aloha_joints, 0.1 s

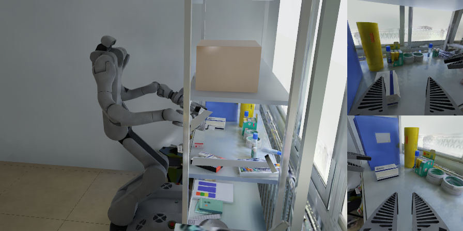R joints -70 -43 -18 -94 27 -25 44, 374 -106 106, 51 73 -45, 82 -57 0, 37. L joints 104 12 0 -132 -6 40 -17, 324 127 129, 87 -37 -34, -39 -92 0, 108. Base. Camera 306 -1879 828, -8 94 -34, 100 9 0
[1.810, 0.211, 0.004, -2.297, -0.111, 0.704, -0.298, 0.90, -1.221, -0.756, -0.308, -1.647, 0.469, -0.440, 0.774, 0.31, 0.000, 0.000, 0.000]

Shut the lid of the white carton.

done
